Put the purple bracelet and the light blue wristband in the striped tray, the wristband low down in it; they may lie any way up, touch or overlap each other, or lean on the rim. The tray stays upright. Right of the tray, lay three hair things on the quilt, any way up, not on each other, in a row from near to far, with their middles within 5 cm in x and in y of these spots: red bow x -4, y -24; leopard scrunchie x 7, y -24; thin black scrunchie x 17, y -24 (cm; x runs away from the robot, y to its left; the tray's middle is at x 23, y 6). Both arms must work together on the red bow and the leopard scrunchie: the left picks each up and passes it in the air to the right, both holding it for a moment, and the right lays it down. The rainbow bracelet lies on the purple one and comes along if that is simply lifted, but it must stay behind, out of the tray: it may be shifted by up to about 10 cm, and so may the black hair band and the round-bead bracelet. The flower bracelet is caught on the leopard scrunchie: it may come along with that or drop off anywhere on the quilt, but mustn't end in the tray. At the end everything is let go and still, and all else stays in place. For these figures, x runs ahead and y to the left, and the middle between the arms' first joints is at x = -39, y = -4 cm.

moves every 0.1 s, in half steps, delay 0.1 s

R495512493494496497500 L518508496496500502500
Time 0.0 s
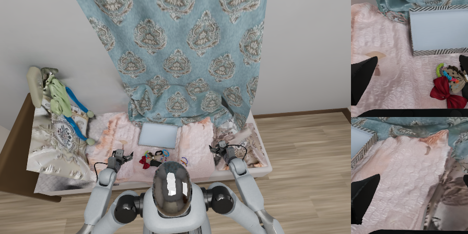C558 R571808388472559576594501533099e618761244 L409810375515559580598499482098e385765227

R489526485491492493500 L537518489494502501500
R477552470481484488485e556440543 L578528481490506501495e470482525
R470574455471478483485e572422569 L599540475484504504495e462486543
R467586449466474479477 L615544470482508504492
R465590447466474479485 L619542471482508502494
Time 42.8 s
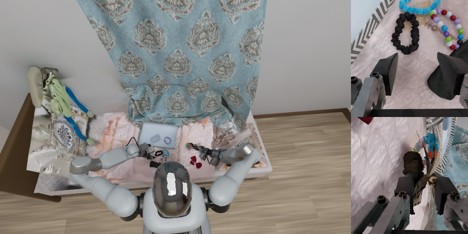C558 R535860400420539546466408520023e608743342 L454855381542588521547499411051e370735315

R502508496498500498519
R498500498500500500506
L500502496
L500502496
hold
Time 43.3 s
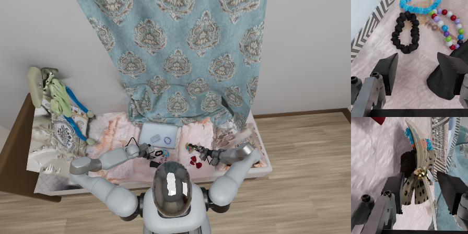C558 R536862400421541546464409520042e608743342 L454855380542588521547499412051e370735314

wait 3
R511498495
R519498490
R540500478
R551498469
R562502464
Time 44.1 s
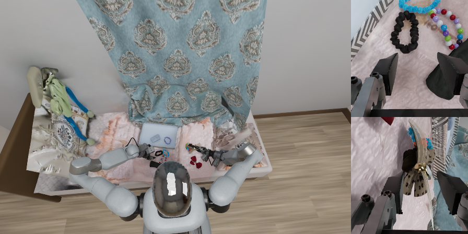C558 R540861397421541546464409520042e611742340 L454855380542588521547499412051e370735314

R560502461
R555490465
R555476469e540476461
R536442479500500500519e551450452
R523416490500502502519
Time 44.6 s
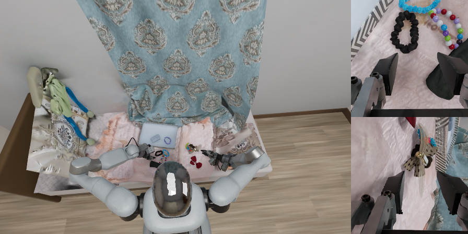C558 R555857388421542545463409520044e618738333 L454855380542588521547499412051e370735314

R504424500502502504514
R500452496
R499480494 Le501490508
R500492498 Le501490508
L504498502
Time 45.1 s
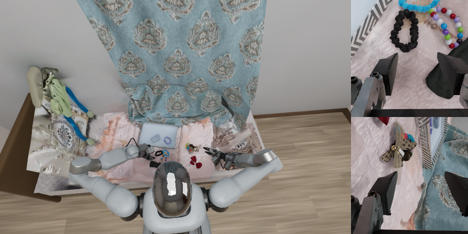C558 R557845388421540547465409520060e626728325 L453855380542588521547499412051e370734314

L504498502
hold
hold
hold
hold
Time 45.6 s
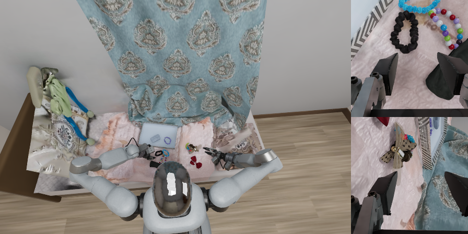C558 R557845388421540547465409520060e626728325 L454855380542588521547499412051e371734315

hold
L513524509500500500475
L528548521500502500475
L521542516500502500482
L506534517502500500495
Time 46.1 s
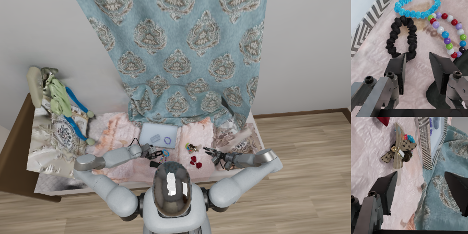C558 R557845388421541546465409520060e626728325 L458860382543588521546499411030e374737320

L508534517
L511534511
L507528511
L501518508
L500508504
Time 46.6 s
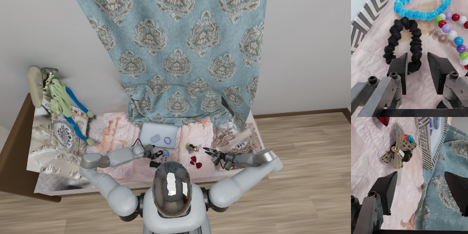C558 R557845388421541546465409520060e626728325 L461867384543588521546499411027e378742324

L498502504500498502473
L498502504500498500473
L500502502500500500483
L496502500498500500492
L496502500500500502493
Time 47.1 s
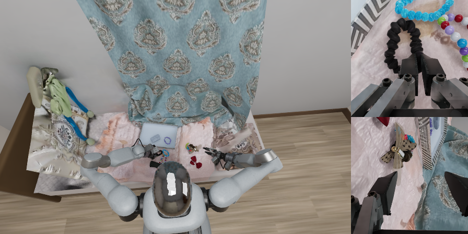C558 R557845388421541546465409520060e626728325 L461868385543588522546499411008e379742324

L498502500500500502493
L488498499
L476496496
L478478498e480490476
L492458499e478486476
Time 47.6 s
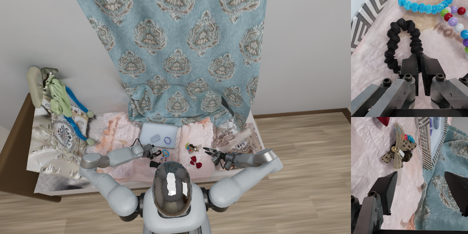C558 R557845388421541546465409520060e626728325 L458867384542589521546499411008e377741323

L508420501
L506394499
L508426501
L510472499
L505500492
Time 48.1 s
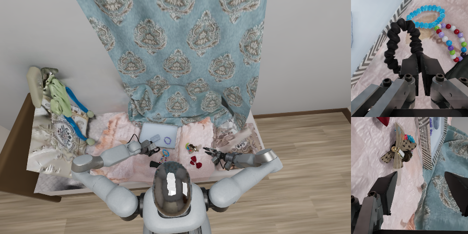C558 R557845388421541546465409520060e626728325 L457851385542588522546500411008e372734317

L502500496
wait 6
L519500508500498498493
L539498518502498496493
L575496539505496494493
L596496553505494494493
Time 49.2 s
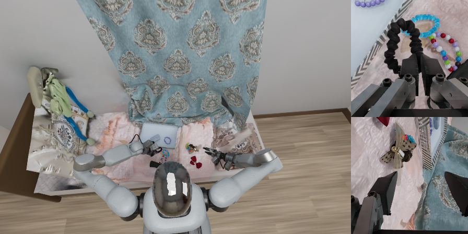C558 R557845388421541546465409520060e626728325 L462851385543588521546499411008e373736319

L609496556507494495493
L605498558507492495493
L605500556505492492493
L605498560505492492493
L603498562507492495493
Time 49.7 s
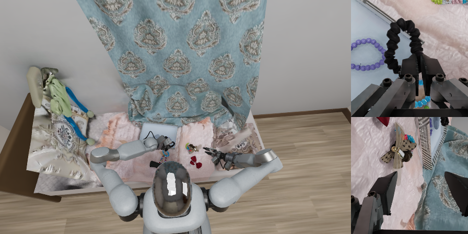C558 R557845388421541546465409520060e626728325 L492850399548584528552499415008e390746334

L603498560507492495493
L603498560505492494493
L603498562505492494493e591520541
L603498564507492493493e595520537
L601498564507492493493
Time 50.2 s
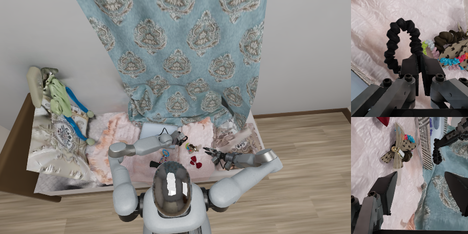C558 R557845388421541546465409520060e626728325 L521849412551579533556499417008e411754345

L579516556504492496493
L566528548504492496493
L529558531502494498493
L504578516
L487570511
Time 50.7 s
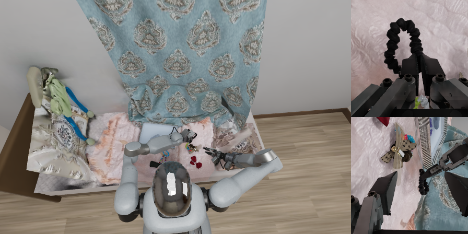C558 R557845388421541546465409520060e626728325 L539857420553576537559498419008e431760348

L491546509
L497516510502498500519
L497506506502500500519e503512492
L497500506502500500516e499510494
L496500504500498500506
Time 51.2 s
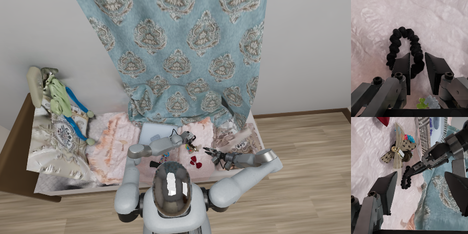C558 R557845388421541546465409520060e626728325 L538865421553576538559499420022e434765346

L495500506
L497498506
L498498504
L498498504
L496484502
L492470497
L487436487500500500510
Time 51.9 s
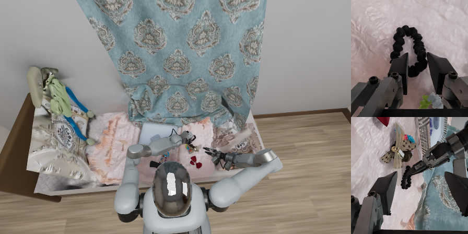C558 R557845388421541546465409520060e626728325 L537864421552576539560499420026e433765346

L484410476500502498510
L483386470500504498528
L479380464500504498524
L483384464500504496533
L483394466500502498522
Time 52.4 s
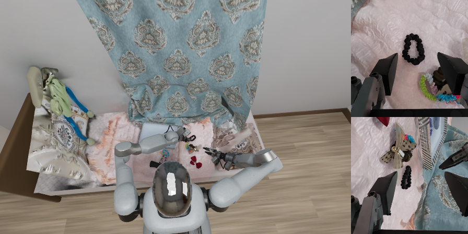C558 R557845388421541546465409520060e626728325 L528840417551577539561500421056e417755347

L490424473500502498520
L498448480500504498510e479448510
L499480486500502500506e493458511
L500490498
L503502494
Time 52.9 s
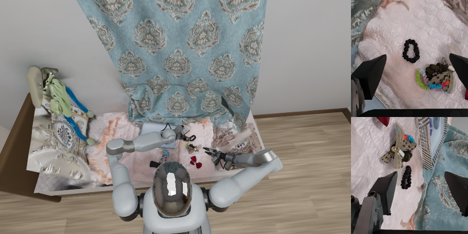C558 R557845388421541546465409520060e626728325 L526826414552576539560500420080e409745347

L502500496
L502500496
L502500496
hold
hold
hold
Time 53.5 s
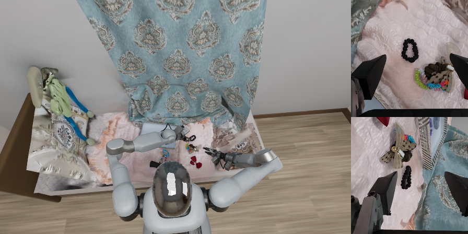C558 R557845388421541546465409520060e626728325 L526826413552576539560499420080e409745347

hold
hold
hold
hold
hold
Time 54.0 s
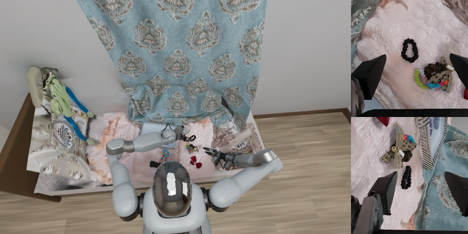C558 R557845388421541546465409520060e626728325 L526826413552576539560499420080e409745347

hold
hold
hold
hold
hold
